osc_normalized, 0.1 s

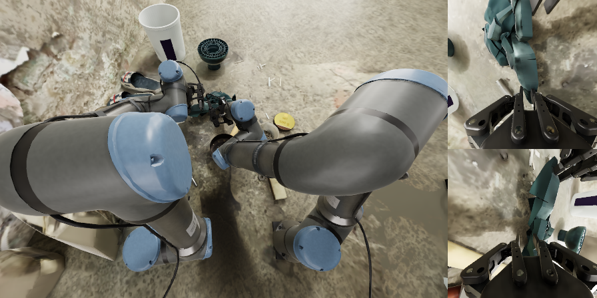R 592 27 67, 56 26 -79, 71 34 61, 34. L 607 196 83, 26 0 -96, -96 -5 -26, 18. Camera 77 14 769, 40 0 -92, 0 -100 0

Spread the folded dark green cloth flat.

[0.000, 0.000, 0.000, 0.000, 0.000, 0.000, 0.24, 0.000, 0.000, 0.000, 0.000, 0.000, 0.000, 1.00]
